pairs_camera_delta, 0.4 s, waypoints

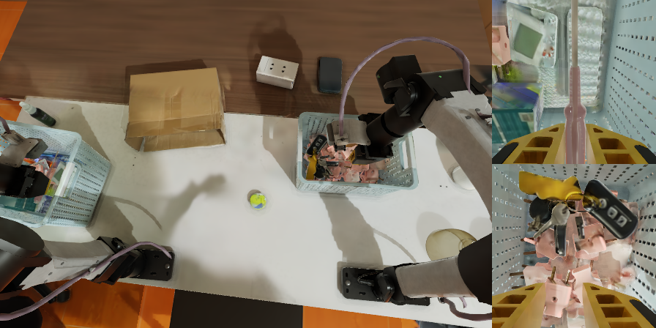R 250 -31 619, -23 34 91, -4 -94 34, 26. L -482 53 619, 14 28 95, 98 11 -18, 12. Camera 719, -4 -32 -95

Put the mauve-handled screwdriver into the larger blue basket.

R: rotation rx=-0.1 ry=+0.0 rz=-0.1 grip=-1 | L: position x=+11 y=+18 z=+64 rotation rx=-0.2 ry=+1.3 rz=+0.3 grip=-12
